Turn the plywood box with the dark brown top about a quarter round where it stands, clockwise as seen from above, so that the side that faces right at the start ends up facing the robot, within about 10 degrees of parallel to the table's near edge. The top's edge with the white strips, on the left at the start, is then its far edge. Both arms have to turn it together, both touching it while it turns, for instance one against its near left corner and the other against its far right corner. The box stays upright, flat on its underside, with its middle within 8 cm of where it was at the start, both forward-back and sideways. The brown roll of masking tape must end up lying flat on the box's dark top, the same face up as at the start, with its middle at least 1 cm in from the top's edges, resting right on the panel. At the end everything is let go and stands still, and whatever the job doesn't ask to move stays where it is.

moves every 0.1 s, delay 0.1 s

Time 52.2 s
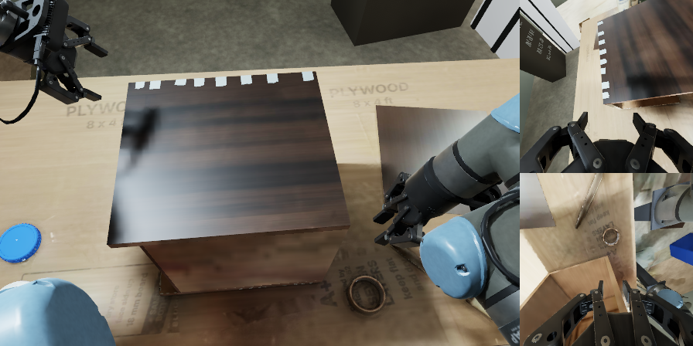C559 R557659311467594490486485402040 L429629377548584525498529404088

R506561503501502489500
R510586501501504485500
R515596496502504483500
R520595490504505483500
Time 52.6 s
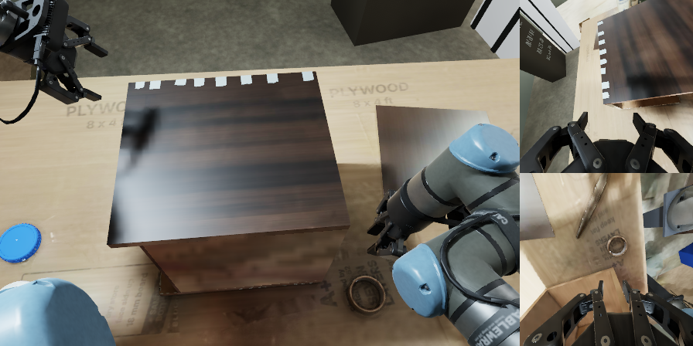C559 R560681312480598493481489402040 L429629377548584525498529404088

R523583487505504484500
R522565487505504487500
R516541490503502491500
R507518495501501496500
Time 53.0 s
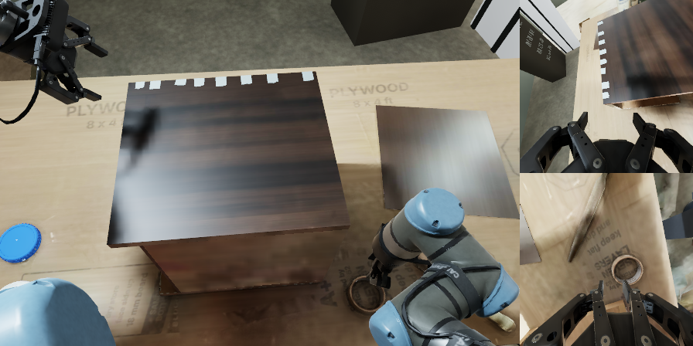C559 R568711307499600500474500403040 L429629377548584525498529404088

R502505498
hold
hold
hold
